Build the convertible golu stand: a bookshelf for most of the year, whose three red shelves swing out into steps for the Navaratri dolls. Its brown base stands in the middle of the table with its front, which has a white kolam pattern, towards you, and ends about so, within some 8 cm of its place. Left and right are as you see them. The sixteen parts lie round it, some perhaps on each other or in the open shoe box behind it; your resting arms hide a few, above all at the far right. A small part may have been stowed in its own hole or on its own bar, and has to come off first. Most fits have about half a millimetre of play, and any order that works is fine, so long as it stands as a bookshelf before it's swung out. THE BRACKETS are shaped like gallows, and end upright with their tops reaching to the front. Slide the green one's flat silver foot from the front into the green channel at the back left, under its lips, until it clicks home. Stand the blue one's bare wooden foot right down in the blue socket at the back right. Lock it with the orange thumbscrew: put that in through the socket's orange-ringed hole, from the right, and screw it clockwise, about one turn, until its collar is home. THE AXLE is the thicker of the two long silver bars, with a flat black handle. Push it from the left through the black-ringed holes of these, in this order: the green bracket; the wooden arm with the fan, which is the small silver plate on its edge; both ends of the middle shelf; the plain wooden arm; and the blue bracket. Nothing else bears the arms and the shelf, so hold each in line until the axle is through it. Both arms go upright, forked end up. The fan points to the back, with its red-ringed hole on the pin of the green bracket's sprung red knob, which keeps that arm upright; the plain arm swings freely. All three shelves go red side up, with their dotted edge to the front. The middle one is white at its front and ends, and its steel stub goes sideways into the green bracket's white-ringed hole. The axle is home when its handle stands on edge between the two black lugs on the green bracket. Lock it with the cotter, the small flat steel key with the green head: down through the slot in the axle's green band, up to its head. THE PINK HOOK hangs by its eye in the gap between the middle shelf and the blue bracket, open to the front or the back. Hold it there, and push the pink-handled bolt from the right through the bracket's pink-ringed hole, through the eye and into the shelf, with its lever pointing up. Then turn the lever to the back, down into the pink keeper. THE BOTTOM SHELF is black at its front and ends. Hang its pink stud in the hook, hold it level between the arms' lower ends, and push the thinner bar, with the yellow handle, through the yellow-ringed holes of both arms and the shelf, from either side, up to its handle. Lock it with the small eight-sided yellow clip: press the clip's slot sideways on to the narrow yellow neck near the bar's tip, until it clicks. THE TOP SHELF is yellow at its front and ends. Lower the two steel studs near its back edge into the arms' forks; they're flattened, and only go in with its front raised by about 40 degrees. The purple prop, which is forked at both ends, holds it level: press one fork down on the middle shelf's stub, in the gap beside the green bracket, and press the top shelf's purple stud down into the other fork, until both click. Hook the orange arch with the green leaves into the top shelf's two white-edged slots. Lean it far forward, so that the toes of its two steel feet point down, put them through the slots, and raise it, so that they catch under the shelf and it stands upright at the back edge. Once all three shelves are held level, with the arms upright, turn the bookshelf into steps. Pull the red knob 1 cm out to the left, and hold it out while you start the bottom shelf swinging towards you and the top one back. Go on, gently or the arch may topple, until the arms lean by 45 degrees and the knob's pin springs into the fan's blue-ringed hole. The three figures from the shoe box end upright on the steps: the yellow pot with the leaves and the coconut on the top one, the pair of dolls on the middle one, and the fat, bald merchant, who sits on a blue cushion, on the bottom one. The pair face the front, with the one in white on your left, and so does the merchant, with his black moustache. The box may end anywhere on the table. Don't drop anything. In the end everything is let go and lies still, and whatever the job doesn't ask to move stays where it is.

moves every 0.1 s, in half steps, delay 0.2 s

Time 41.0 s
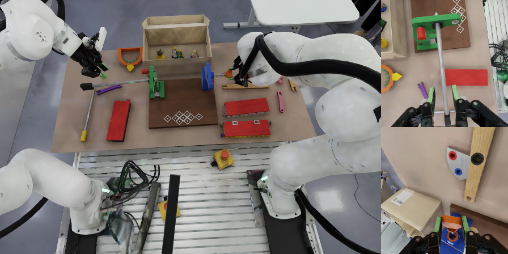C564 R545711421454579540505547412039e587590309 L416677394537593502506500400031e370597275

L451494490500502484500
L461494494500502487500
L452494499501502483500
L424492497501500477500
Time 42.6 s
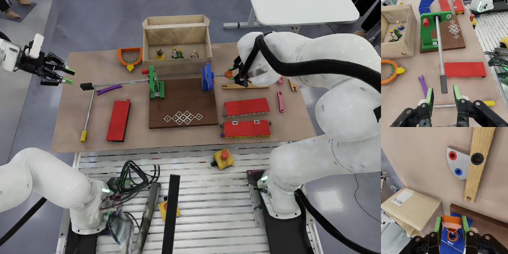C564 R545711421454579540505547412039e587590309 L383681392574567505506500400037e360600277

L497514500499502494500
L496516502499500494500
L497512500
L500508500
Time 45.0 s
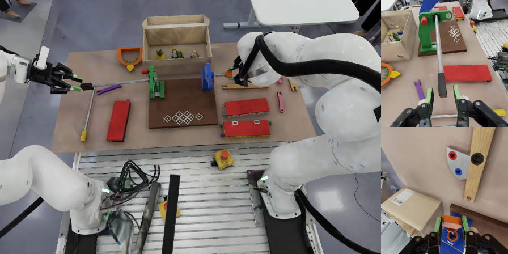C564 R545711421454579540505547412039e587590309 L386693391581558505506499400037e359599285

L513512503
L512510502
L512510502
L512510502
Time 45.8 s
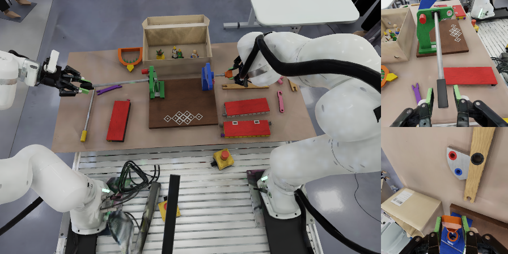C564 R545711421454579540505547412039e587590309 L392698392581558505506499400037e359599287

L499502502500500500466
L500502500500500500474
L500502500500500500483
L500502500500500500483
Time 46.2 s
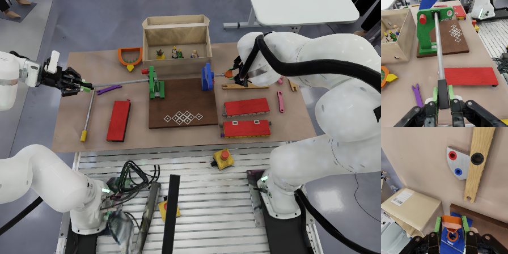C564 R545711421454579540505547412039e587590309 L392698392582558505506500400017e359599287

L500502500500500500483
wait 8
L500492500500500503490
L501484498501500506490
L500478497499500507490
L498476496499500507490
L498478496499500507490
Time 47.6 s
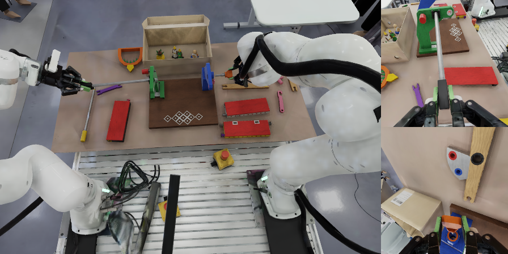C564 R545711421454579540505547412039e587590309 L392697392580560505506500400017e359599286

L500476500498500509490
L498484499
L500492497
L498496496
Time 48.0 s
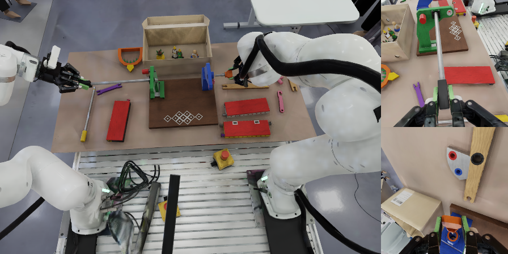C564 R545711421454579540505547412039e587590309 L392693392577564504506500400017e359599282

L500496497
L498494499
L498494499
L500496497
hold
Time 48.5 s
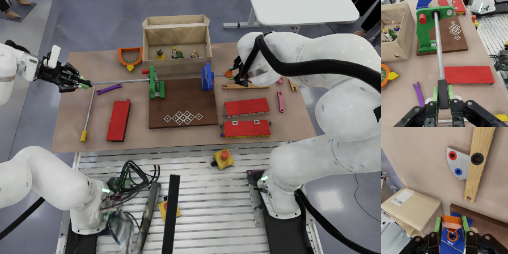C564 R545711421454579540505547412039e587590309 L392693392577564504506499400017e359599282

hold
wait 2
R497500500503498503490
R492500501508496506490
R489500501511496509490
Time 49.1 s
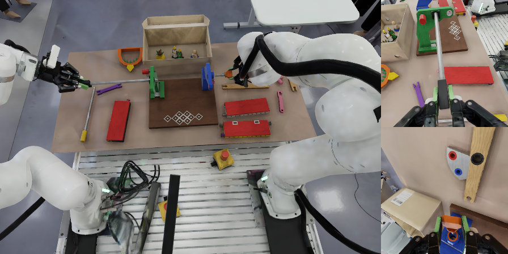C564 R544711421453579540505548412039e587590309 L392693392577564504506499400017e359599281

R490500502512498507490
R487500503509498505490
R484500500505498504490
R486500501
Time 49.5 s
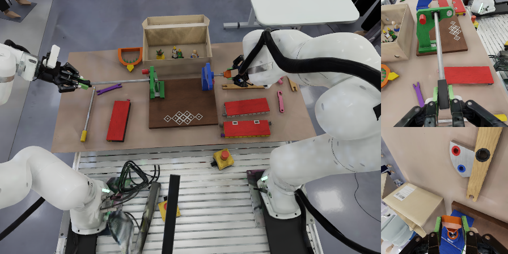C564 R543711421449574544505554416039e587590310 L392693392577564504506499400017e359599281

R487500500
R484500500
R486500498
R487500500
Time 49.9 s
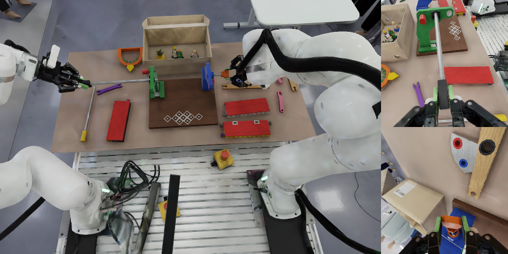C564 R540711421447573544505554416039e586590311 L392693392577564504506499400017e359599281

R487500500
R487502500
R487500500
R487500500
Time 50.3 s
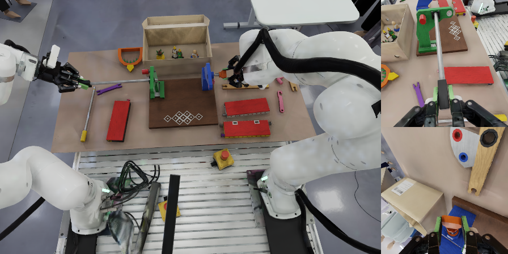C564 R537711421447573544505554416039e586590311 L392693392577564504506499400017e359599281

R487500500
R487500500
R487500500
R486500498
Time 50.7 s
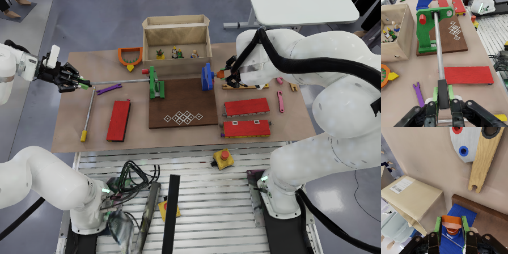C564 R535711421448573544505554416039e585590312 L392693392577564504506499400017e359599281

R490500499
R496500499
R496500499
R496500499
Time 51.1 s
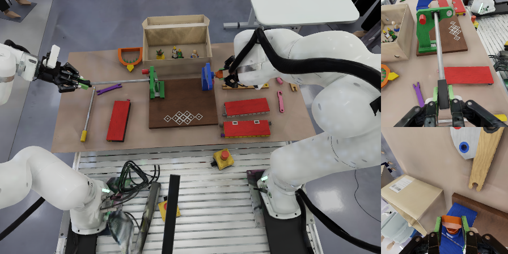C564 R533711421448573545504554416039e585590312 L392693392577564504506499400017e359599281

R496500499
R496500499
R496500499
R496500499
R500500500
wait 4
R500500500493500499490
R498500499484500497490
R498500499478500498490
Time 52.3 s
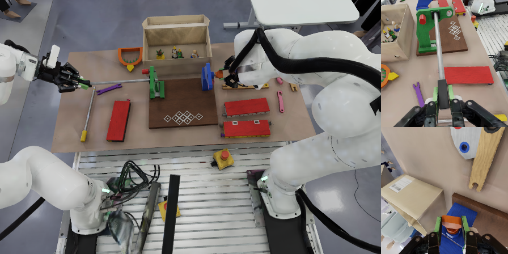C564 R533711421448573544505554416039e585590313 L392693392577564504506499400017e359599281

R498500499478500498490
R498500499480500499490
R497500497480500499490
R497500497480500499490
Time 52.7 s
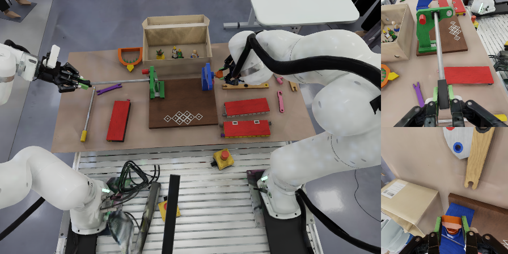C564 R533711421449579534505542410039e585590313 L392693392577564504506499400017e359599281

R496500499480498499490
R496500499471498497490
R496500499463498498490
R496500499459498497490
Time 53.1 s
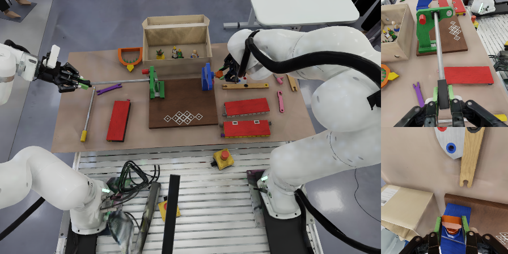C564 R534711421450584522505529404039e586591315 L392693392577564504506499400017e359599281

R496500499460498498490
R496498499478500498490
R496498499493500499490
R494498498
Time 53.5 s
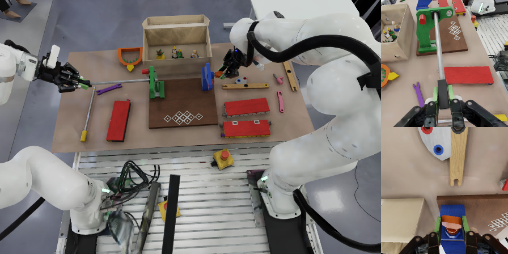C564 R534711421451587499506503400039e586592322 L392693392577564504506499400017e359599281

R494498498
R494498498
R494498498
R494498498
R494498498
R498500499
R500500500
R500500500500500500514
R500500500500500500514
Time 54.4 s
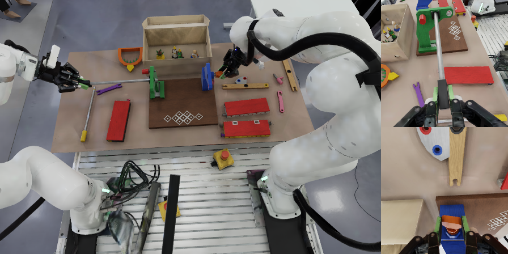C564 R534711421452588498506501400039e586592323 L392693392577564504506499400017e359599281

R500500500500500500514
R502500501500500500508
hold
hold
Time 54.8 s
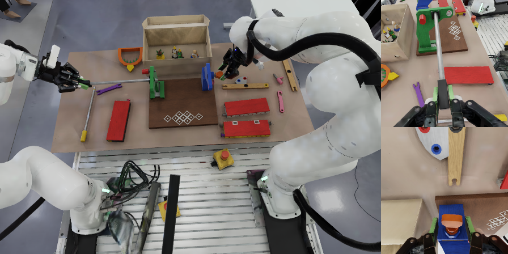C564 R533711421452587498507501400053e586592323 L392693392577564504506499400017e359599281

hold
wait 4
R517476501506498499500
R533452501508496499500
R540458499519488503500
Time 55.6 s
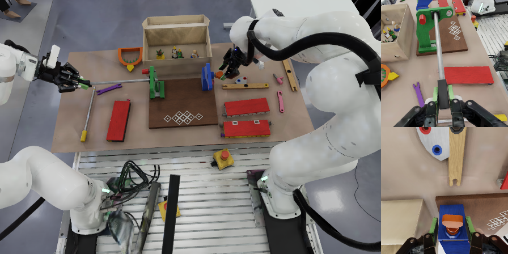C564 R534711421452588498507502400053e586592323 L392693392577564504506499400017e359599281

R534486494527480502500
R527512499531480503500
R526506501531482503500
R526498501530480504500
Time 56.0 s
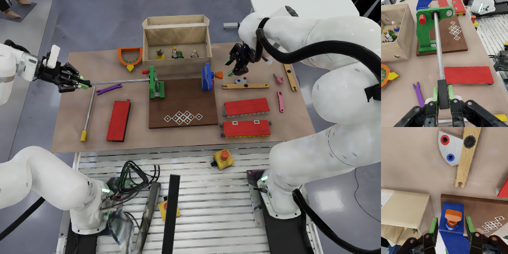C564 R541705422451587506517517403053e588591315 L392693392577564504506499400017e359599281

R527502499531480503500
R524504499531480503500
R524502499533480504500
R526502501533480504500
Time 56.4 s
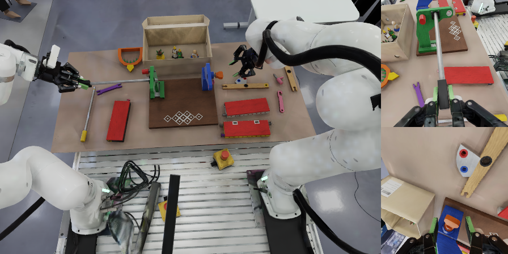C564 R546706423448583518531538413053e589590312 L392693392577564504506499400017e359599281

R527502502533480504500
R524502499531480503500
R524500499530480504500
R524500499530480504500
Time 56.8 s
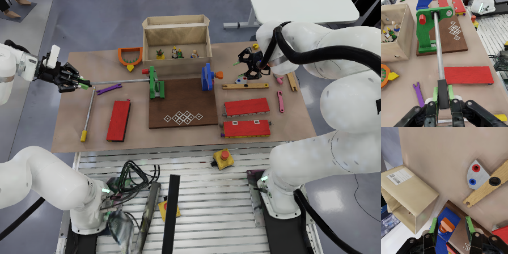C564 R552707423443577528543557430053e591590310 L392693392577564504506499400017e359599281

R526502501530480504500
R526502501531480503500
R526504501531480503500
R526504501533480504500
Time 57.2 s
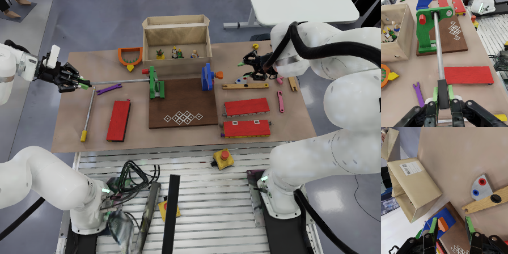C564 R557707423436569535551571452053e592590310 L392693392577564504506499400017e359599281

R526504501532480506500
R526504501530480504500
R526504501531480503500
R524504502531480503500
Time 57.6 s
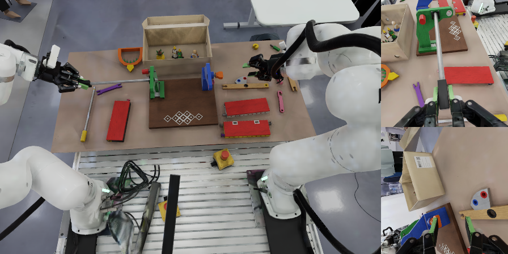C564 R562707424429559539555581478053e594590312 L392693392577564504506499400017e359599281

R526504503530480504500
R509504502530480504500
R492502501531480503500
R476502501531480503500
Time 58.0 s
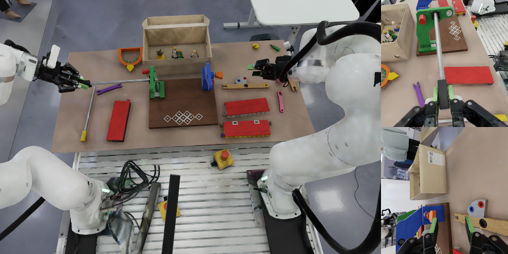C564 R567708424422548540555584506053e596591318 L392693392577564504506499400017e359599281

R476502501530480502500
R474504499529480503500
R474504499530480504500
R474502499531480503500
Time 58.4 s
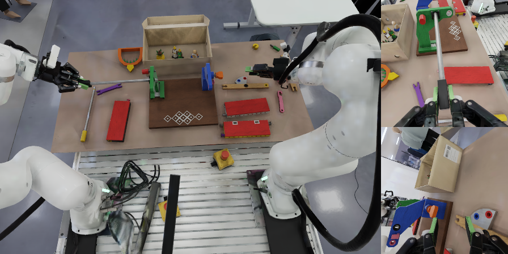C564 R563708424415538537551580533053e597592325 L392693392577564504506499400017e359599281

R476504501531480503500
R473502498531480503500
R473504498530478504500
R473504498530478502500
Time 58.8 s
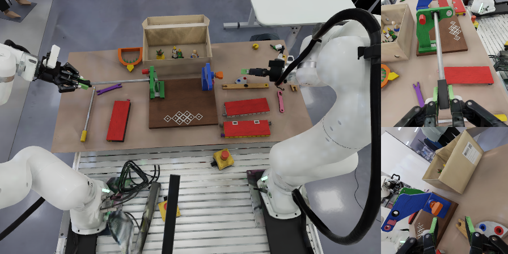C564 R557709423410529531542570557053e597594333 L392693392577564504506499400017e359599281

R474502499530480502500
R473502498530480502500
R474504497530478504500
R474506499530478504500
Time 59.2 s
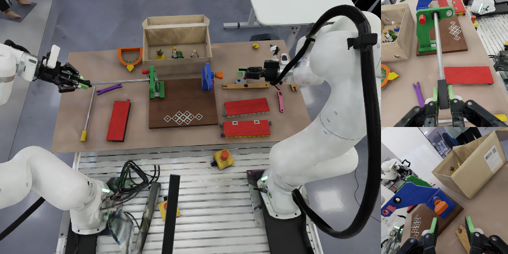C564 R552709423405521523531555578053e596598341 L392693392577564504506499400017e359599281

R474504499530480502500
R474504497530480502500
R474500497530478502500
R486504498517488501500
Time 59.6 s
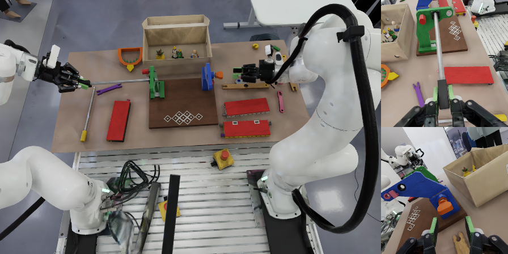C564 R546710422402515512517536592053e596601348 L392693392577564504506499400017e359599281

R487504500514490502500
R484500497520488501500
R481502497520486501500
R492504501510492501500
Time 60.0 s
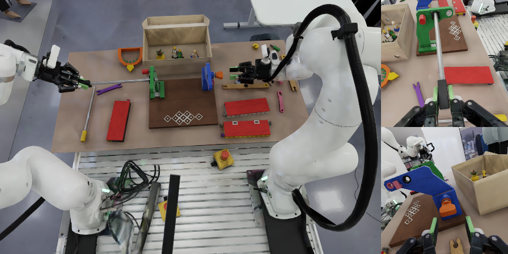C564 R543710421401513504506521597053e595604352 L392693392577564504506499400017e359599281

R494502498509494502500
R491500498514490502500
R483502499516488500500
R484504500513490500500
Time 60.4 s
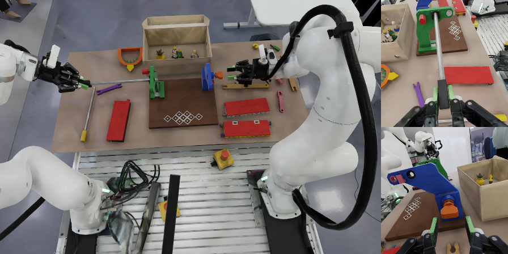C564 R540711421401512498500512599053e594605354 L392693392577564504506499400017e359599281

R493502499507494501500
hold
hold
hold
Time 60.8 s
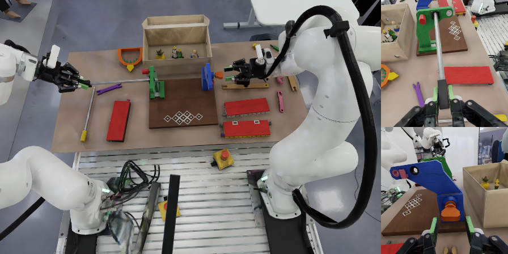C564 R538711421401512493494504600053e594607356 L392693392577564504506499400017e359599281

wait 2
R488500498498502499500
R478500498
R476500498497502500500
R486500498
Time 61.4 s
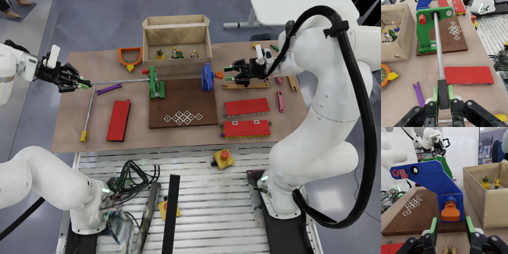C564 R537711421401512493494504600053e594607356 L392693392577564504506499400017e359599281

R493500502
R489502501498502499500
R482502500
R483502499497502497500
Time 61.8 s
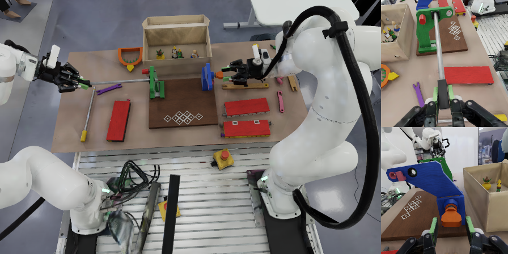C564 R534711420401512493494506600053e592606356 L392693392577564504506499400017e359599281

R486500498
R494498501497502500460
R496500502499502502460
R499500502500500500460
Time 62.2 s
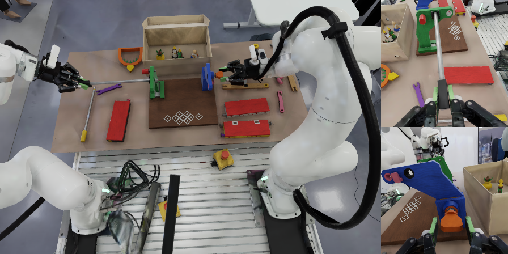C564 R531711420401513494494507600051e592606355 L392693392577564504506499400017e359599281

R500500500500500500460
R500500500500500500462
R500500500500500500462
R500500500500500500462
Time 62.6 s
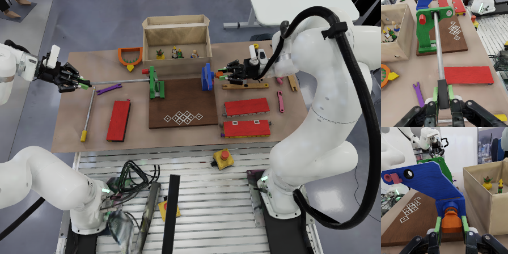C564 R531711420401512494495507600038e591606355 L392693392577564504506499400017e359599281

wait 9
R496502499
R493502499
R490502499
R487502500470504498490
R484502500443508497490
R484502500434508495490
R484504500434508495490
R486504498433508496490
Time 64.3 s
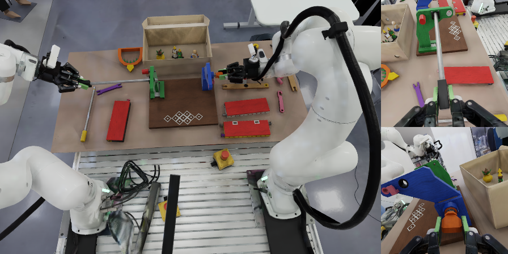C564 R531711420401512494498534594038e592606355 L392693392577564504506499400017e359599281

R484502497433508496490
R483504499433508496490
R484504497434508495490
R483504496434506495490
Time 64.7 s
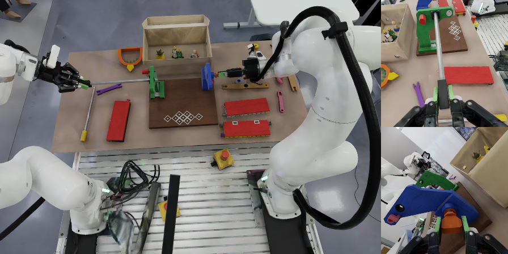C564 R530711421401512494505575566039e592606355 L392693392577564504506499400017e359599281

R483504496431506495490
R483504496431506495490
R483504496434506495490
R483504496434506495490
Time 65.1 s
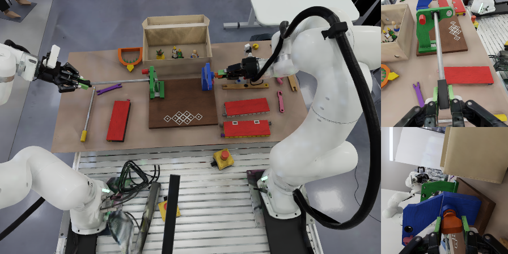C564 R530711421401512494510597521039e591606355 L392693392577564504506499400017e359599281

R480504496433508496490
R483502496461504496490
R481502495491500498490
R481502495
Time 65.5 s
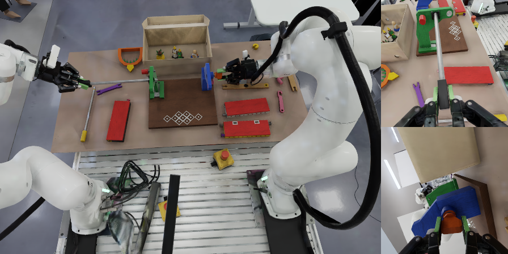C564 R529712421401512494513596475039e591606355 L392693392577564504506499400017e359599281

R480502493
R500500500
R500500500
hold
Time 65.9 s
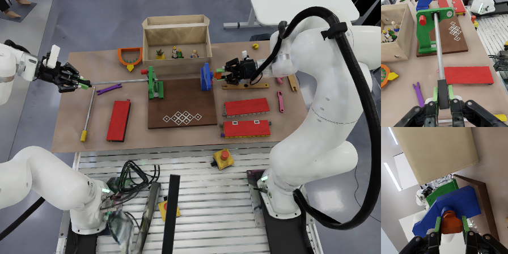C564 R528712421401512494513596474039e591606355 L392693392577564504506499400017e359599281

hold
hold
hold
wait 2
R500500500500502500514
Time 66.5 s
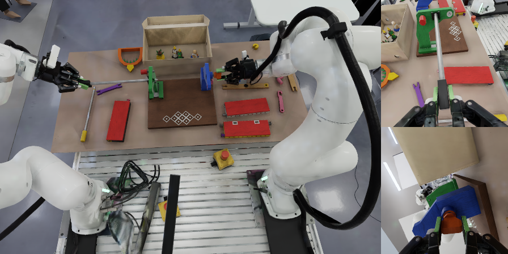C564 R528712421401512494514596474039e591606355 L392693392577564504506499400017e359599281

R500500500500502500511
R500500500500502500511
R500500500500500500506
hold
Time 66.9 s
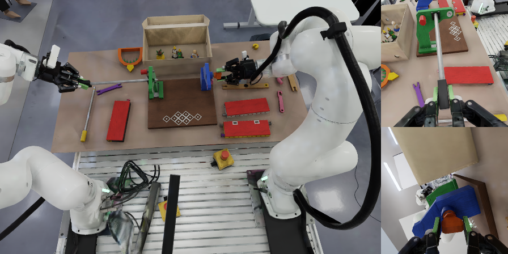C564 R529712421401512494513595473047e591606355 L392693392577564504506499400017e359599281

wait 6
R500498500544496503500
R500500500590490505500
R498502499604488506500
R500504497604488506500
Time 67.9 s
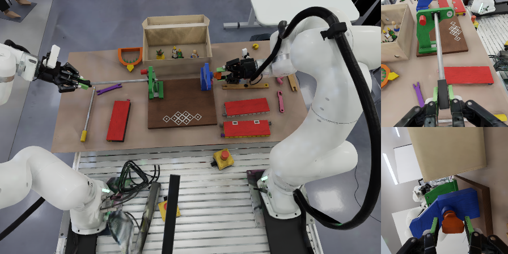C564 R528711421401512494513599496050e591606355 L392693392577564504506499400017e359599281

R501502498604488506500
R501504498604488506500
R501504498604486506500
R500504497605486505500
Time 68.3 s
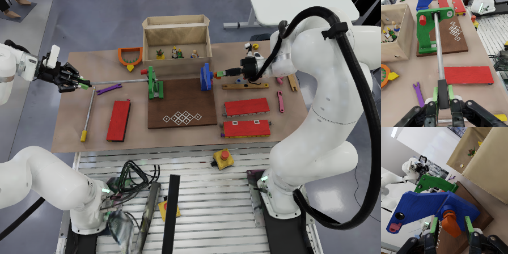C564 R528711421401512495506573568050e591606355 L392693392577564504506499400017e359599281

R500504497560492503500
R499502494514498502500
R501500496499500502460
R501500498499500502460
